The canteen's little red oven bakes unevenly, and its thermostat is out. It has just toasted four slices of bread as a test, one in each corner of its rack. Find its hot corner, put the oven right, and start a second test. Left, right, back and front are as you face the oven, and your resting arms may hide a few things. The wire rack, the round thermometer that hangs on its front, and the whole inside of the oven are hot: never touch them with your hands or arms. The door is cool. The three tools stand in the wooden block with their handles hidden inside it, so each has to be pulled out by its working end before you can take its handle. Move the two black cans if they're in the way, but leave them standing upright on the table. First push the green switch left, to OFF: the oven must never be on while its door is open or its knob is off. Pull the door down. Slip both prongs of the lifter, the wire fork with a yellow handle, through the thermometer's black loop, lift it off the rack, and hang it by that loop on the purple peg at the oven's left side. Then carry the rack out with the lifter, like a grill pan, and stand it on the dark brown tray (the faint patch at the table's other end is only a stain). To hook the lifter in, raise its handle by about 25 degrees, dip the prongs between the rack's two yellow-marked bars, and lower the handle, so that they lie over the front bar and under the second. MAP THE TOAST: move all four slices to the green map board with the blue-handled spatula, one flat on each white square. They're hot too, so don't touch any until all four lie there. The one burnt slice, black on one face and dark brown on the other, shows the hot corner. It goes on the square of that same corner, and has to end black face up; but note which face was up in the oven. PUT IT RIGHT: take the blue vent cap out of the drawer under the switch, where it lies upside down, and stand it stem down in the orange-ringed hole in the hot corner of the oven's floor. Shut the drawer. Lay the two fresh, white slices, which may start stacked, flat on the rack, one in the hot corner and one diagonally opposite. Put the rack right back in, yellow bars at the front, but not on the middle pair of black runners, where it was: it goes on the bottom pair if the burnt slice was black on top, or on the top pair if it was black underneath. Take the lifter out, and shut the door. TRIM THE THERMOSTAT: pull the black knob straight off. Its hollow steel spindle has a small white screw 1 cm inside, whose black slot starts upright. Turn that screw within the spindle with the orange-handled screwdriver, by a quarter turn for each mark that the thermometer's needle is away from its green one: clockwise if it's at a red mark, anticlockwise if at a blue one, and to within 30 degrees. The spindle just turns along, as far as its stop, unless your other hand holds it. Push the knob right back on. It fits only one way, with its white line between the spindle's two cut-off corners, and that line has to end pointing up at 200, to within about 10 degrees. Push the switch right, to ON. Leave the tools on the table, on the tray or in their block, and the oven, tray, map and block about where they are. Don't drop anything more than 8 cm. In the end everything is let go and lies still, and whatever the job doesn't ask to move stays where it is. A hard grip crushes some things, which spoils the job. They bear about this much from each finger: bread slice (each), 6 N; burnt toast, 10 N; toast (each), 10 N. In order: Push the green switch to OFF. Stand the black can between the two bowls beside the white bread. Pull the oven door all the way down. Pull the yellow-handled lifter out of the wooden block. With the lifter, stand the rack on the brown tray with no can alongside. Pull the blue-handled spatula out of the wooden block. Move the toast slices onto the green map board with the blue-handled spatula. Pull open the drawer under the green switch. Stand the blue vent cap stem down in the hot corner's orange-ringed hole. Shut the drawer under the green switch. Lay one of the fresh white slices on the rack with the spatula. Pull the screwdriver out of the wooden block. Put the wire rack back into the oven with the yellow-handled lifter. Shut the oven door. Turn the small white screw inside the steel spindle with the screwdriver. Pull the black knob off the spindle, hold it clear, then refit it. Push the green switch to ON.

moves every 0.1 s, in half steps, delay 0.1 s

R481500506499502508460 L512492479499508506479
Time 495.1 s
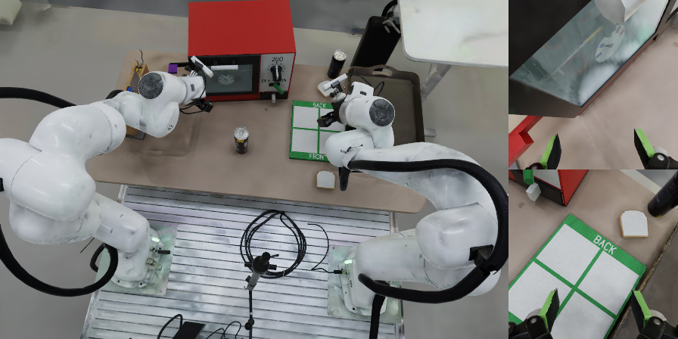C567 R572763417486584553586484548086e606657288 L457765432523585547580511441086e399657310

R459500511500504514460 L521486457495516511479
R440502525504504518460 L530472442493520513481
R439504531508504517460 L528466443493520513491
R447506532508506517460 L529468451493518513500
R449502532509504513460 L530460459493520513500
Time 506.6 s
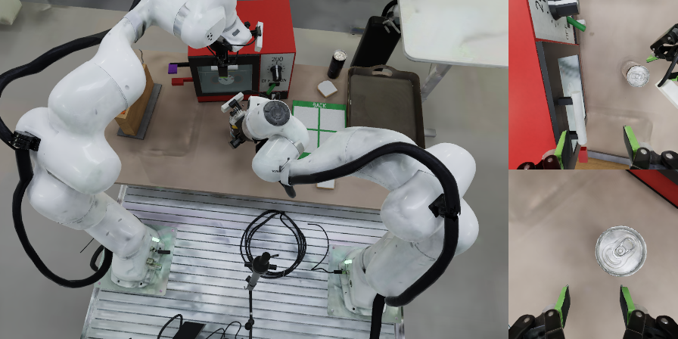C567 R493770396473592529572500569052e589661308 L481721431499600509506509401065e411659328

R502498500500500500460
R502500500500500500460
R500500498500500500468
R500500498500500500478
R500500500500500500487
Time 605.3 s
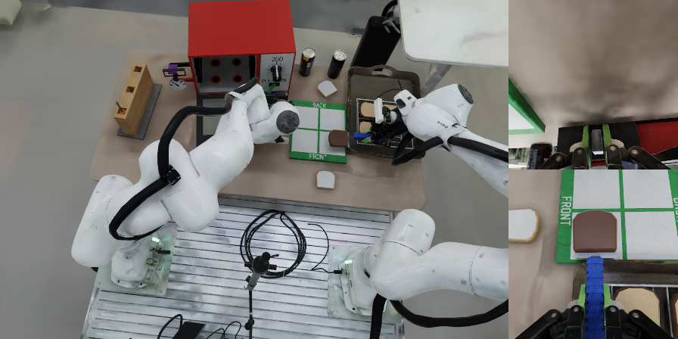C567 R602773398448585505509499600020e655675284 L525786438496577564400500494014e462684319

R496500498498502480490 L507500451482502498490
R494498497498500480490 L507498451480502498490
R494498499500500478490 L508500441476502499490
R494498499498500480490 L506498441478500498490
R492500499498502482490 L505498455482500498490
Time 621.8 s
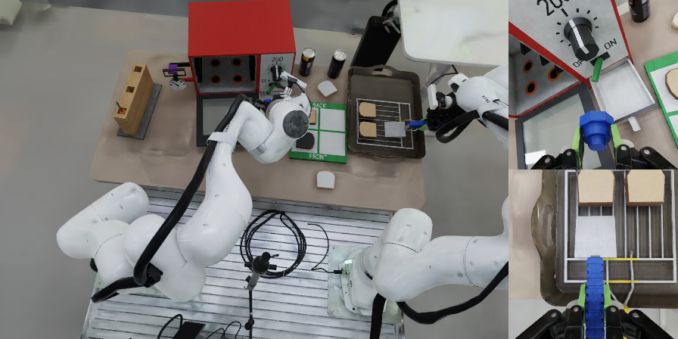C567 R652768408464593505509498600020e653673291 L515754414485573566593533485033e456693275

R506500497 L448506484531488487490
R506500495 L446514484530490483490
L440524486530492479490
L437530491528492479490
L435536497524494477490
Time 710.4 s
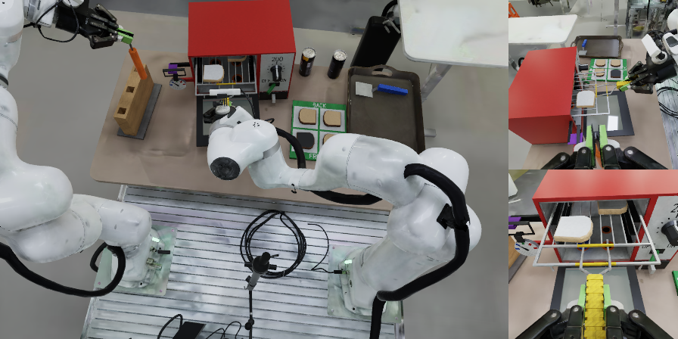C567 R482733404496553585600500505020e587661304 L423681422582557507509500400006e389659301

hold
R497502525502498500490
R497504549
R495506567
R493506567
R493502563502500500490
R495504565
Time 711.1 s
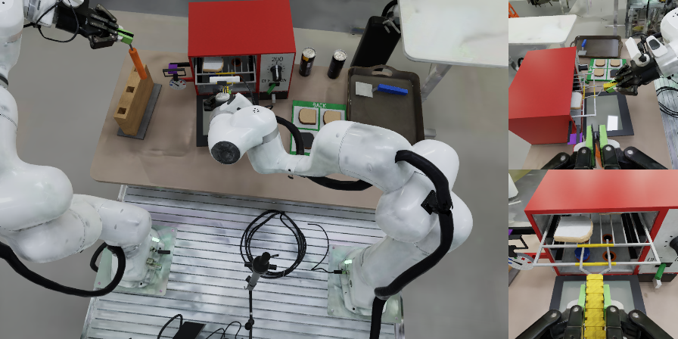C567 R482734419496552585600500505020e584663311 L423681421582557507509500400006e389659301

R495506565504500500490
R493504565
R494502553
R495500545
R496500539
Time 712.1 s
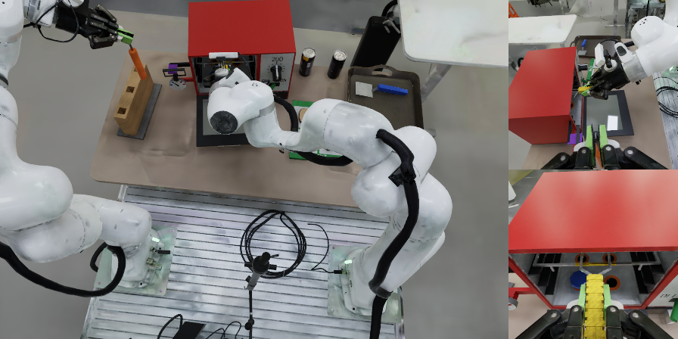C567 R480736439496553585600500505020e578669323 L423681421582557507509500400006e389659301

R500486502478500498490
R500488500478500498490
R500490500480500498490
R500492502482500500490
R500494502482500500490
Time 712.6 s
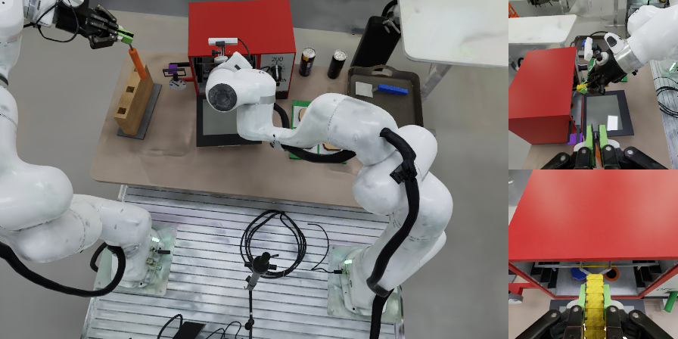C567 R481733440496567574600500505020e578669324 L423681421582557507509500400006e389659301

R498494502482500498490
R498490500478500498490
R498490500476500499490
R498490502478500498490
R498492500482500500490
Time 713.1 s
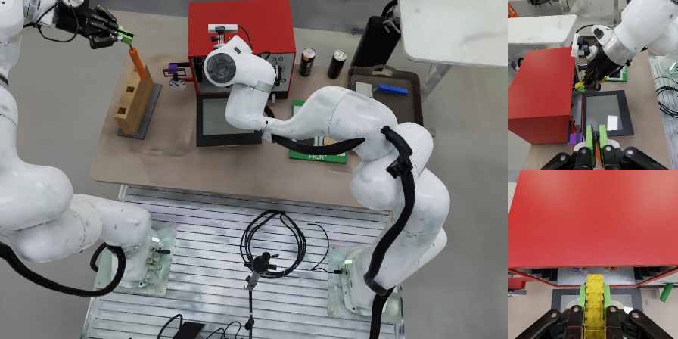C567 R481730440497579561600499505020e578671326 L423681421582557507509500400006e389659301

R497490488488500501490
R502484478492500501490
R502480478
R502480482
R501480490
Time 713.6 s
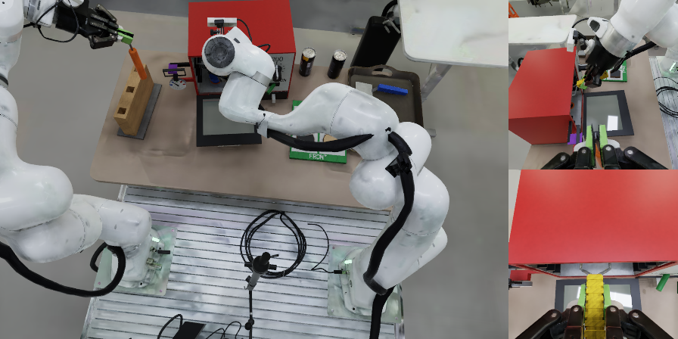C567 R480726437497582557600500505020e578671326 L423681421582557507509500400006e389659301

R501480488
R503480470
R505484451500500500490
R506492441504500500490
R504498447508500499490
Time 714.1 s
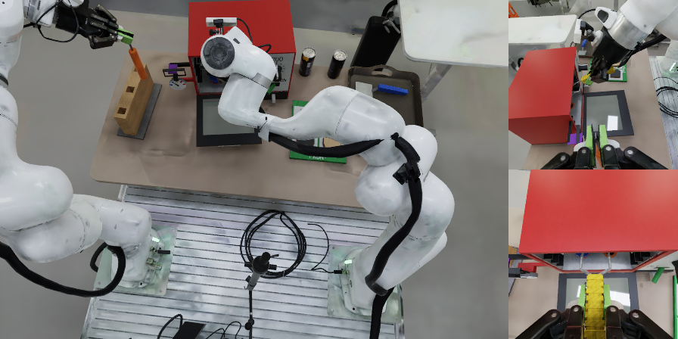C567 R481720429497582558600500505020e580668321 L423681421582557507509500400006e389659301

R504504459508500501490
R505504469506502501490
R505500475
R504500479504500500490
R504502481
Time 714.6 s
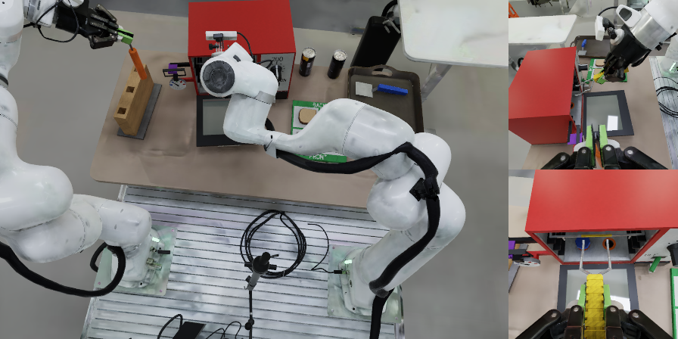C567 R481720422497578562600499505020e583664315 L423681421582557507509500400006e389659301

R504504483504500502490
R502504484
R502504484504500502490
R504502485
R503500490
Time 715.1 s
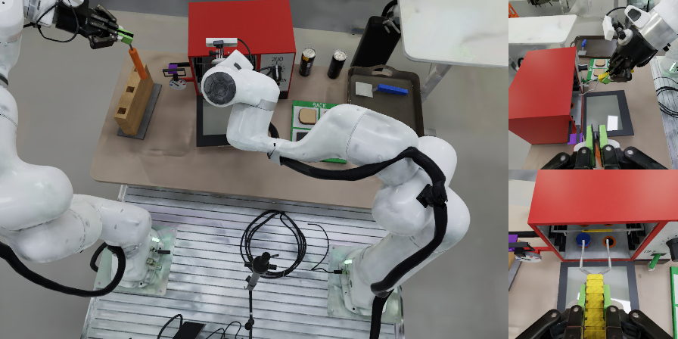C567 R481721418497576564600500506020e584663312 L423681421582557507509500400006e389659301

R504502496
hold
hold
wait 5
R509522489504500500490
R518542482506500501490
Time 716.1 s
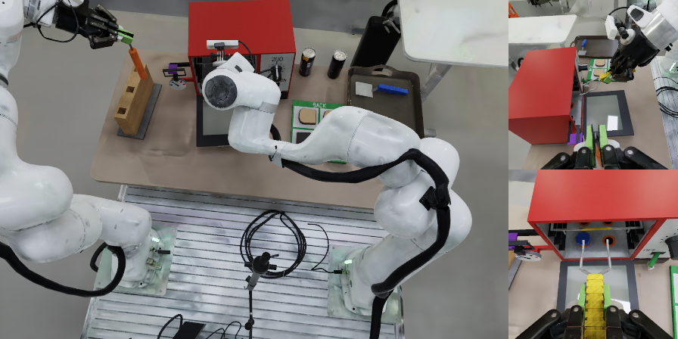C567 R482722417497576565600500505020e586662310 L423681421582557507509500400006e389659301

R529560473510500501490
R533558474510500501490
R532554476510500501490
R534552476510500501490
R540550479510502501490
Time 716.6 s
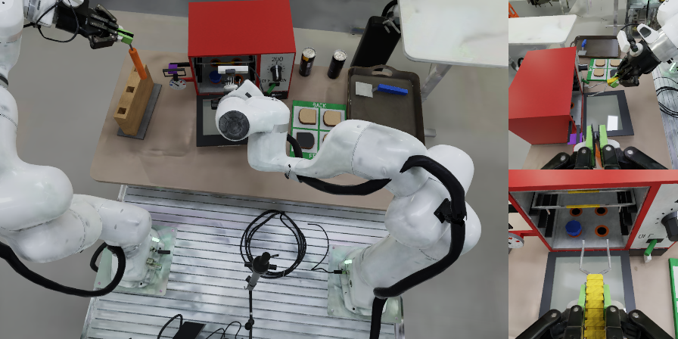C567 R490737410496571570600500505020e590660305 L423681421582557507509500400006e389659301

R540548478510502501490
R542546479512500499490
R546544479512500499490
R548542479512502501490
R550540480512502501490
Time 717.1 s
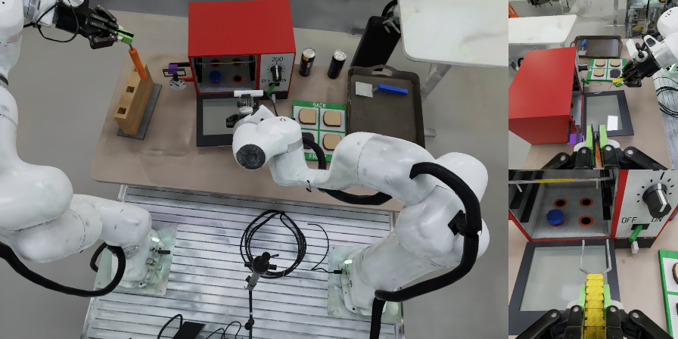C567 R501750404498564576600499503020e594659300 L423681421582557507509500400006e389659301

R550540482512502499490
R550540482510500499490
R550536480512500499490
R552536478512500501490
R550538478512502501490
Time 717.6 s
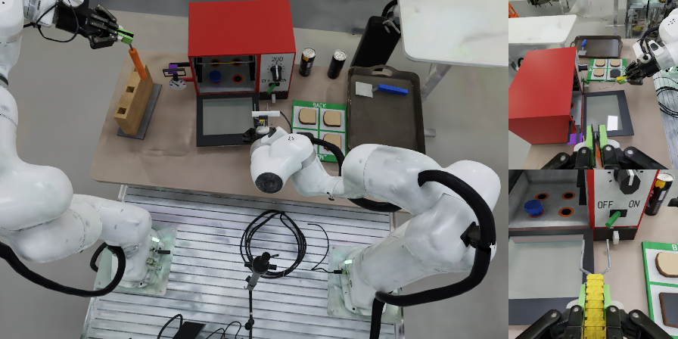C567 R515760399499557582600498502020e597658296 L423681421582557507509500400006e389659301

R544540475510500501490
R539542474510500499490
R537544470510498501490
R525546467510496501490
R510546465506494503490
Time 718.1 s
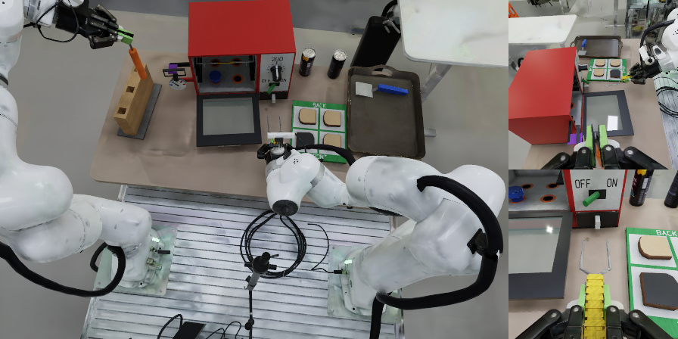C567 R525772391498551586600498503020e598658294 L423681421582557507509500400006e389659301

R503542470504496504490
R498526484
R497524494
R496524496
R496528496504498500490
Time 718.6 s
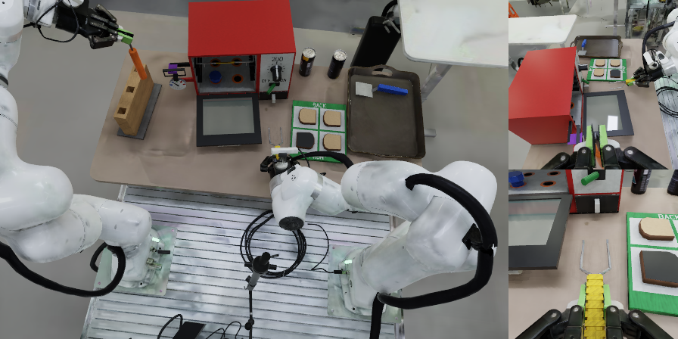C567 R526781386496550587600500504020e595658296 L423681421582557507509500400006e389659301

R494520499
R496514500
R496512502
R496512502
R494514503
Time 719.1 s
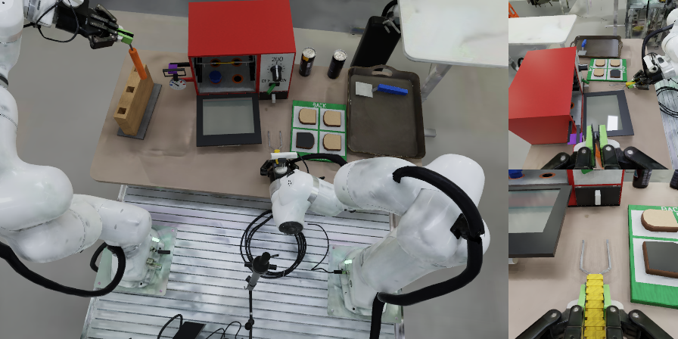C567 R526785386496549587600500505020e592659300 L423681421582557507509500400006e389659301

R494514503
R494508503500500502527
R496502502500500502526
R496498502500498500526
R496498502500498500517
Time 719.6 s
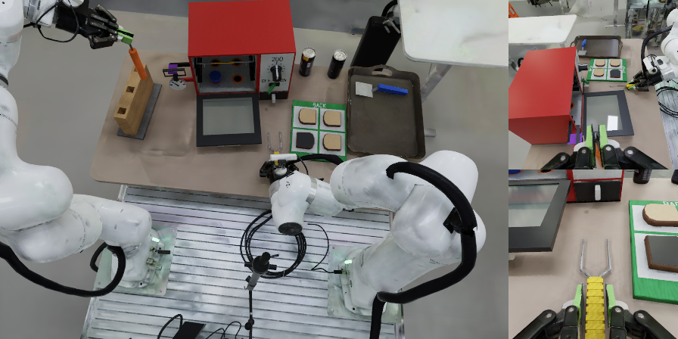C567 R526787386496549587600500505038e590659302 L423681421582557507509500400006e389659301

R496498502502498500508
R498498502
R498498502
hold
hold
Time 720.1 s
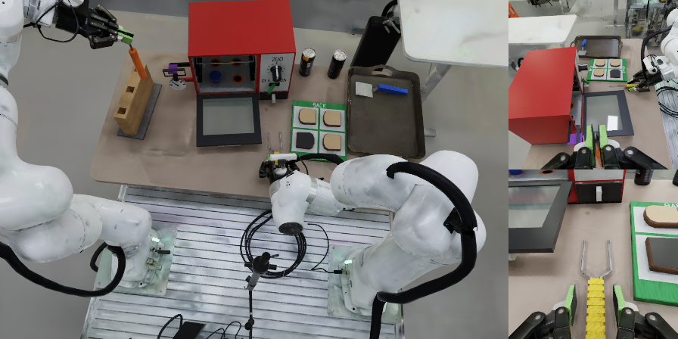C567 R525787386495548587600500506046e592659299 L423681421582557507509500400006e389659301

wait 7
R501476492
R500452484
R495420472498500498460
R490408465496500498460
R464450480490500499460
R443498496486500498468
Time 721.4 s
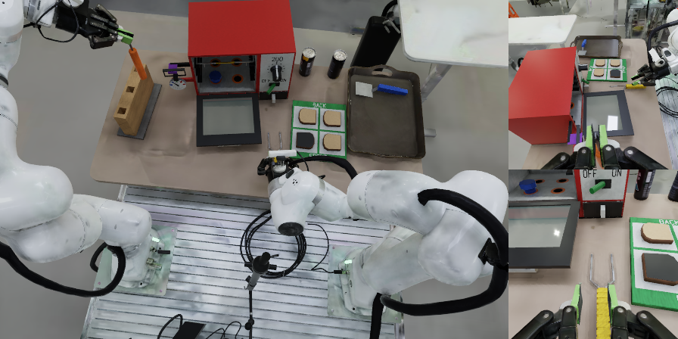C567 R521770381494550587600501507023e598658292 L423681421582557507509500400006e389659301

R433530511483502496477
R431528516488502497487
R437520511494500501500
R441528511494500501500
R459540527
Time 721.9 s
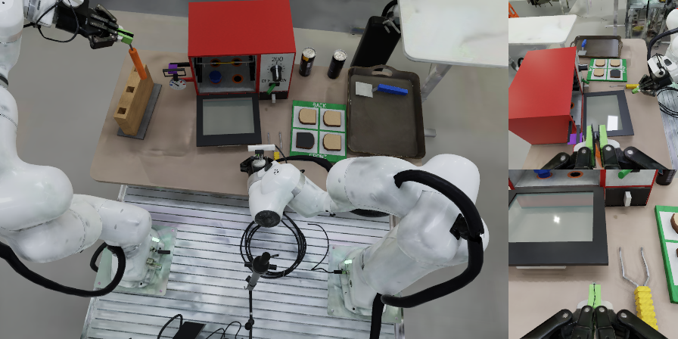C567 R505778384495558581600500506000e590660301 L423681421582557507509500400006e389659301

R480548540
R497534528
R495512531
R494494537
R500478532
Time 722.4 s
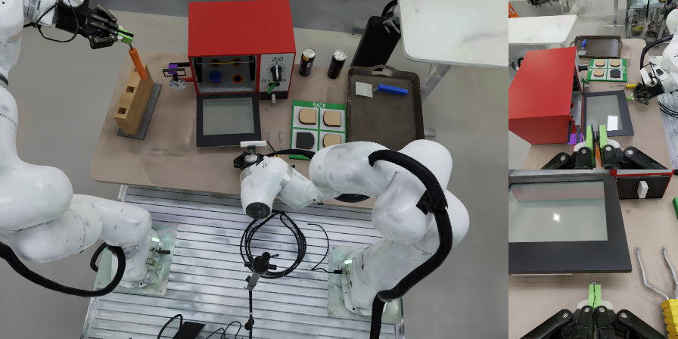C567 R502784393496558581600500505000e583663309 L423681421582557507509500400006e389659301

R498460514496500498500
R496438498
R500432502496500498500
R500424514494500501500
R500412522492500501500
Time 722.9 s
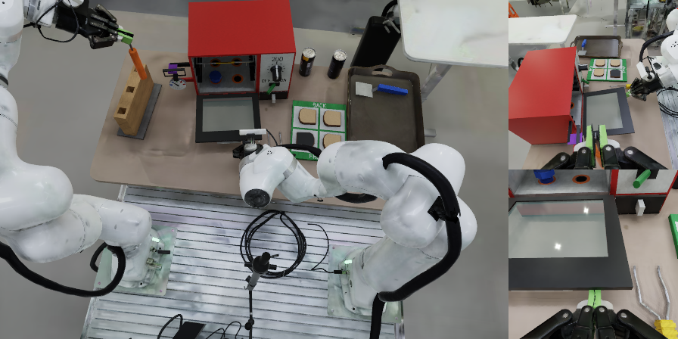C567 R502773395496562578600500505000e588661305 L423681421582557507509500400006e389659301

R500402534492500499500
R498406540490500499500
R499414546488500499500
R498414551490498499500
R498420559492498499500
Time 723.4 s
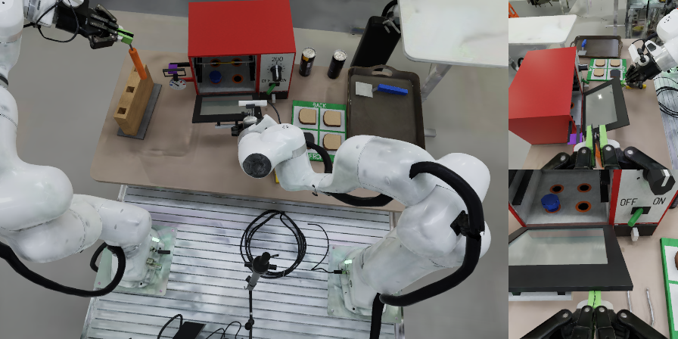C567 R501751404496569573600500506000e594659301 L423681421582557507509500400006e389659301

R497426565494500499500
R498436573
R497440579
R496452577
R496462573
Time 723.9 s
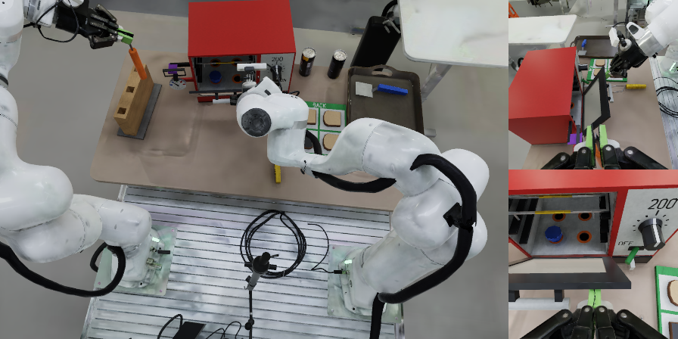C567 R500736422496570571600500505000e592660305 L423681421582557507509500400006e389659301

R496472557
R496478557
R495480561
R494482559
R497488547
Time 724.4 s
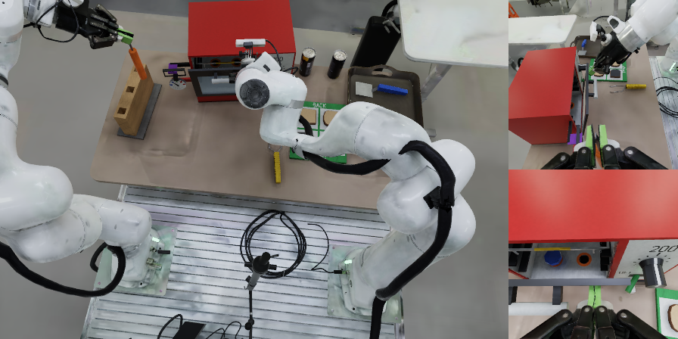C567 R500731437497571571600499505000e588662312 L423681421582557507509500400006e389659301

R498494532
R498494532
R498494534
R498494532
R500496498
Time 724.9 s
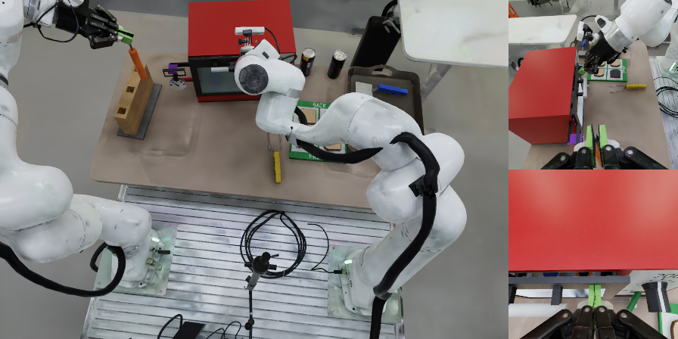C567 R499730444497571571600499505000e586664316 L423681421582557507509500400006e389659301

R501496470
R503496455
R504494465
R504496477
R502498482
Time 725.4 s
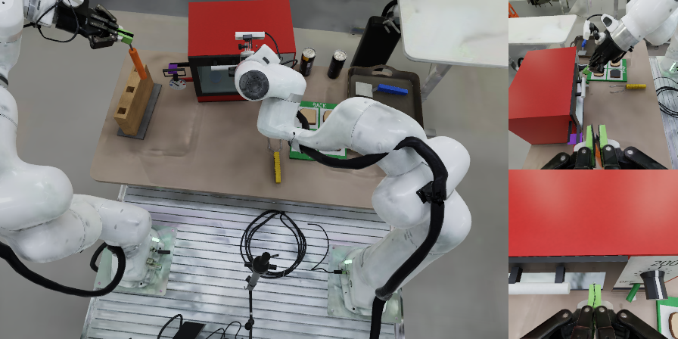C567 R499730438497571571600499505000e588662313 L423681421582557507509500400006e389659301

R502496478
R504494479
R502496482
R500498482
R502498482
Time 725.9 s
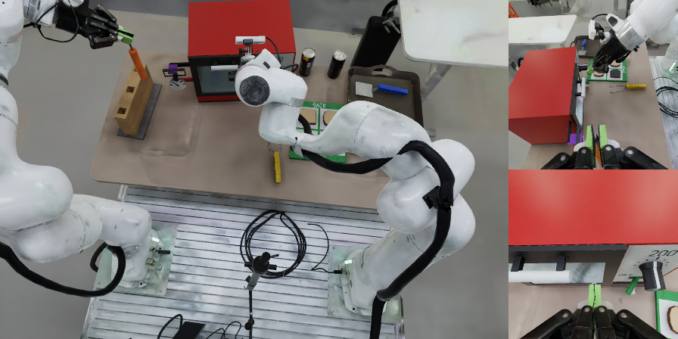C567 R499730433496571571600499506000e589662311 L423681421582557507509500400006e389659301

R502496486
R501496492
R500496498
hold
hold
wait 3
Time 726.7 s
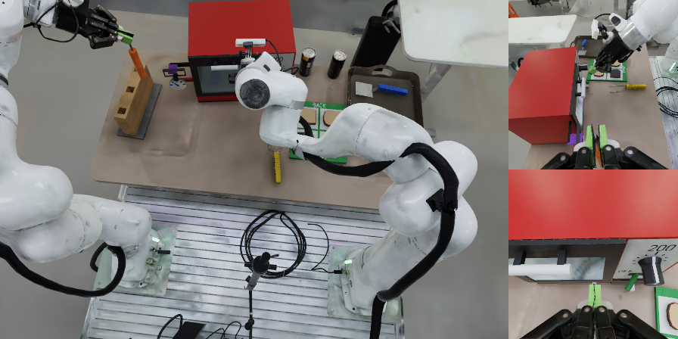C567 R500730432496571571600499506000e590661310 L423681421582557507509500400006e389659301

hold
hold
hold
R506492481506494495540 L508498499492496503495
R512482466511490491540 L518498500483492506495
R520474445517486488540 L526496499475490509495
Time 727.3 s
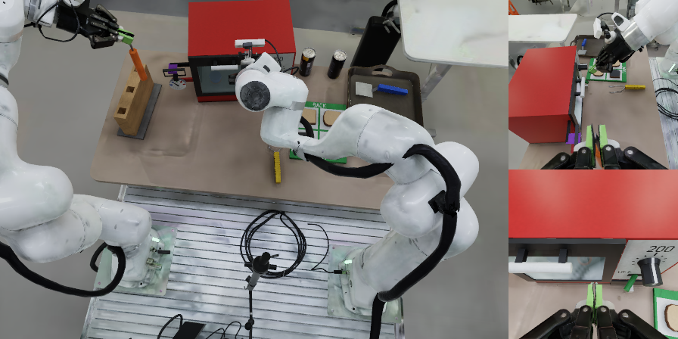C567 R500728429496568573599496510012e592660307 L424681421581559506512494401006e390659302

R523472439519484486537 L528498501473490509495
R519482452513488491528 L518498500481492506495
R519482454513488493519 L518498496481492506495
R519478452517484488510 L517498492477490509495
R520480445517486490500 L519498494479492508495
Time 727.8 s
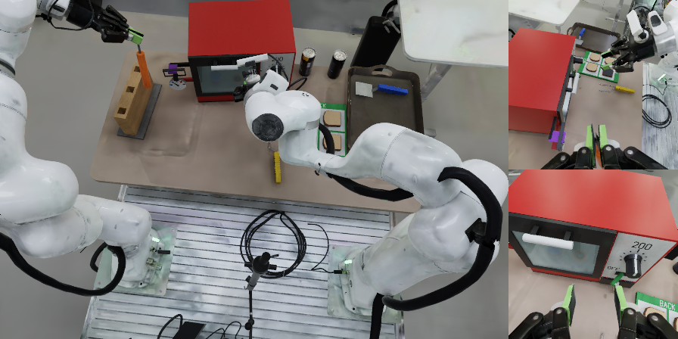C567 R505722416492557582596483521050e602658295 L430681420576565500521475406006e392658305

R524478443515488490500 L519498494481490506495
R524478445517486488500 L517502488477488507495
R520482447515486488500 L517500486479490506495
R524482443517486490500 L519500486479490506495
R522480443517484488500 L518502484475488507495
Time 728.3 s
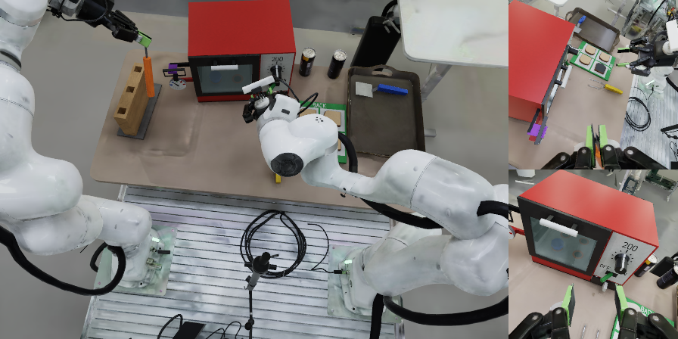C567 R511716401487546588591470530050e614659282 L435681418573568494531458415006e393658306

R521484449515486490500 L516502484481492506495
R523482449517486490500 L518502482479490506495
R520482447521482486500 L519504476472486505495
R515488458515486490500 L516504482480492504495
R520486460515486490500 L518504482480490504495
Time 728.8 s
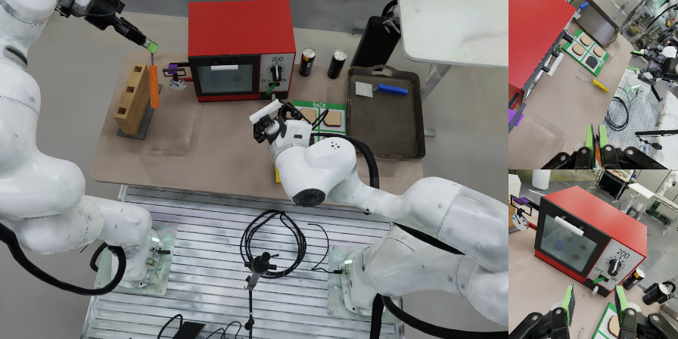C567 R516711387478534591583457536050e626663270 L440682413570570486541444428006e394658307

R515484458519482486500 L521506474470486505495
R518482448523478485500 L531510466466484506495
R521482449525478485500 L531510466468484505495
R512488464522478483500 L529512467468482505495
R511490473522478483500 L532512464468482505495
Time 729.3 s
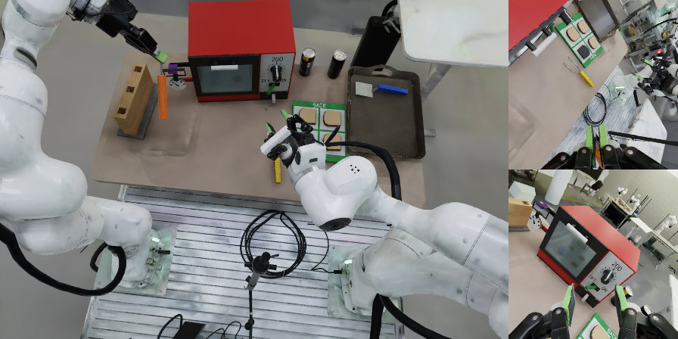C567 R519707376465520591568439540050e637670260 L447685405569568476553429454006e395658306

R508492481519482488500 L537516468468482504495
R506494485513488491500 L537516468468482504495
R501496494508494495500 L539520472468482504495
L544520475468482504495
L550526480468482504495
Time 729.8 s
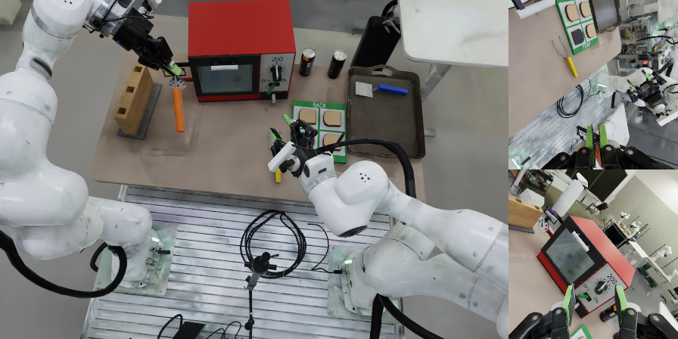C567 R521706373457514589560430540050e642674258 L457690398571563468562423486006e396658303

L555528484468480504495
L560530493470480503495
Re491500489 L562532499474482503495
Re489500489 L547524503482488502495
L547522511486490500495
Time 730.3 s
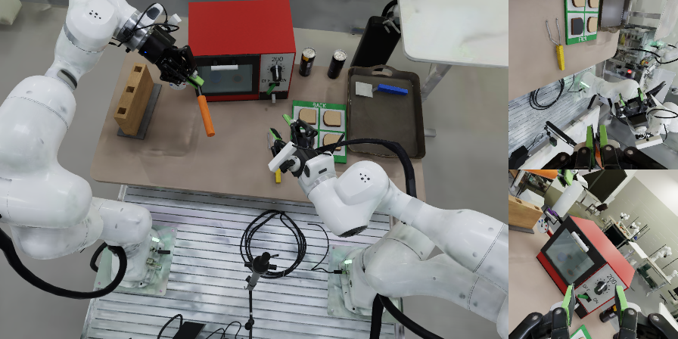C567 R521706373457514589559430539050e642674257 L471698396574556464564425514006e398658305

L550524519484488500495
L565532523482488500495
L542520515490492501495
L536514520494494501495
L541514528494492501495
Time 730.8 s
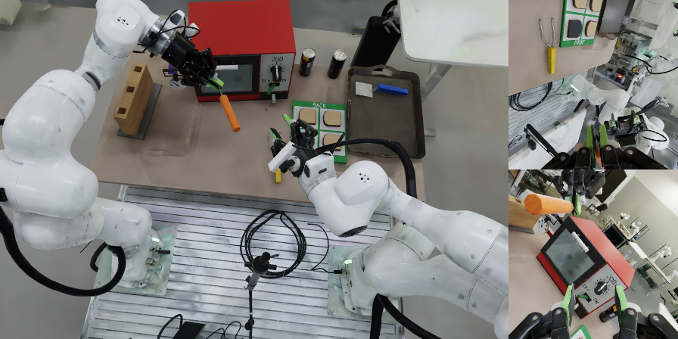C567 R520706373457514589559430539050e641674256 L481704401577553464563427528006e401657311

L562530535490492499495
L541520524494494499495
L531510525496496498495
Re489500489 L531508527498494500495
Re489500489 L544518531496496500495
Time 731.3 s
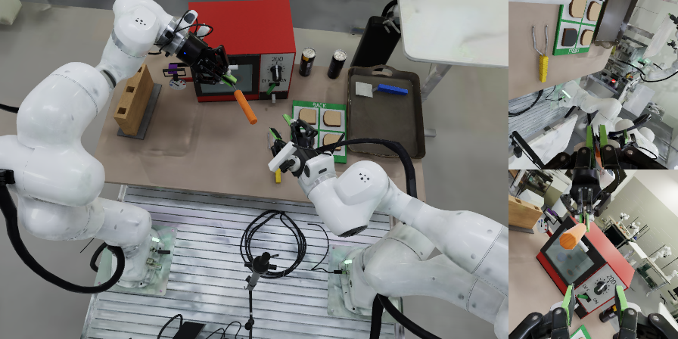C567 R521706373457514589559430540050e641674256 L492709408579551466561429535006e403657318

L537516526496496500495
L522506518
L518504514
L519506510498498498495
L517504512
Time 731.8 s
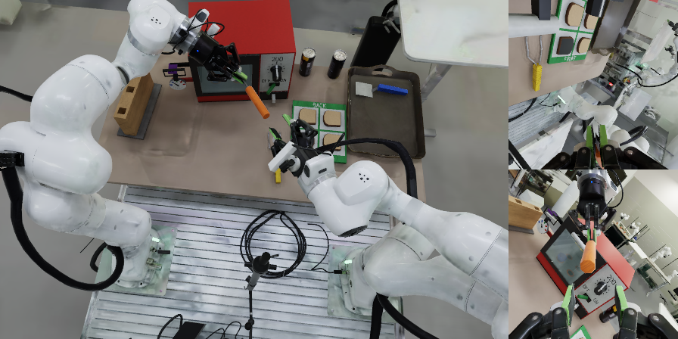C567 R520706373457514589559430540050e640674255 L499712413580550466560430538006e405658324

L513504509
L513502509
L513504509498498500495
Re491500489 L513504511
Re489500489 L509502507
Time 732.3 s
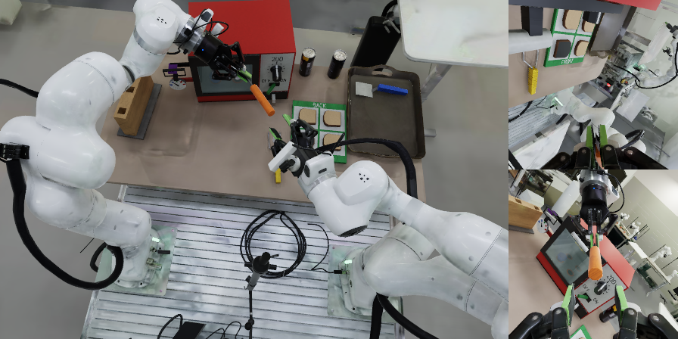C567 R521706373457514589559430539050e639674255 L502714415580549467559430540006e406658327

L504498504
hold
hold
hold
hold
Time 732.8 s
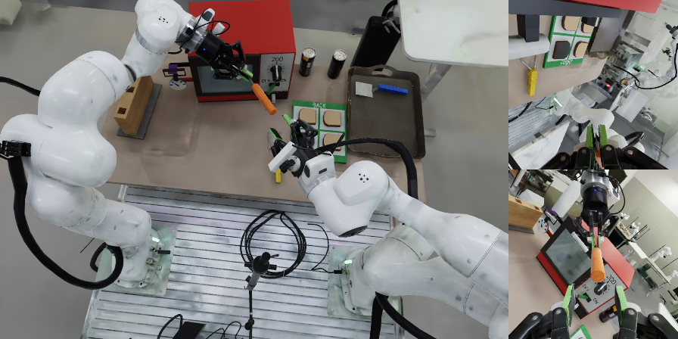C567 R521706373457514589559430539050e637673256 L502714416580549467559430540006e407658328

R490500521496498498500
R482502540494498497500
R474504553494496497500
R473504547
R476504541
R480506538
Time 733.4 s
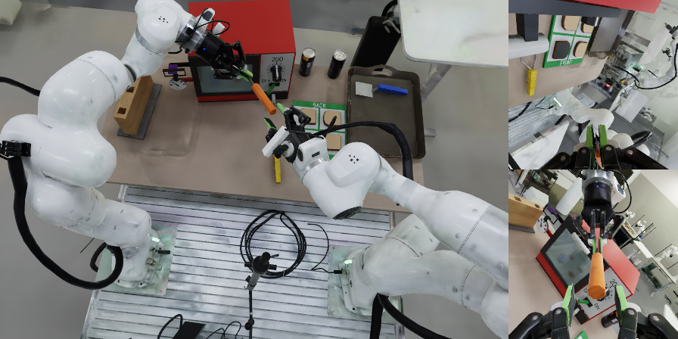C567 R516707384456517588558430543050e631667264 L502714416580549467559430540006e407658328

R485506524
R488504519
R488502519
R487504526
R488504517
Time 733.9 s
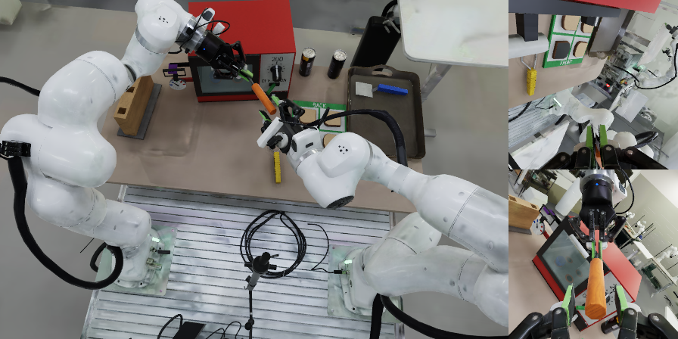C567 R513708390456517588558430543050e627663271 L502714416580549467559430540006e407658328

R491500511
R495502511
R492504515
R492504515
R491502513
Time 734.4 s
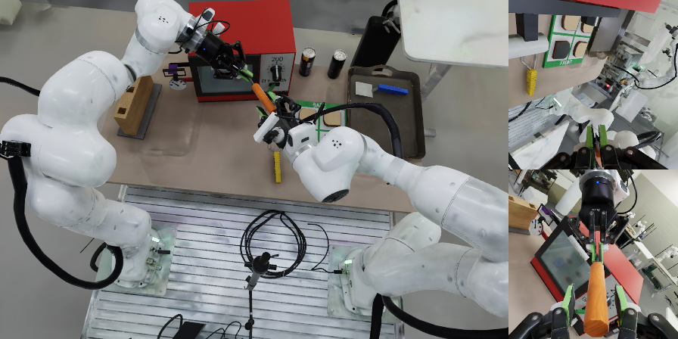C567 R511709393456517588558430543050e625661275 L502714416580549467559430540006e407658328

R493500509
R496500504498500500460
R498500500498500500460e507500509
R500502500498500500460e507500507
R500500500500500500463
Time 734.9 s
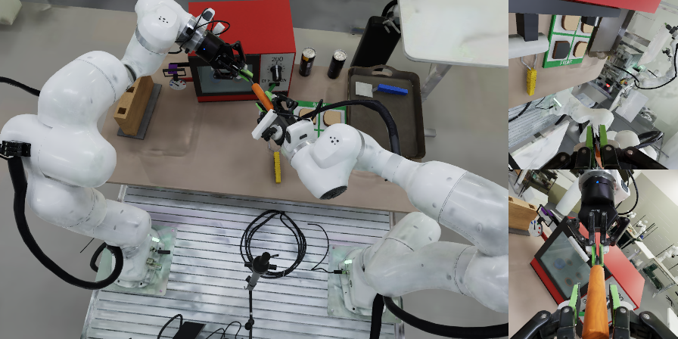C567 R510709395455518588558431543027e624661277 L502714416580549467559430540006e407658328

R500500500500500498473
R500502498500500498476
R500502498500500500476
R500502500500500500476
hold
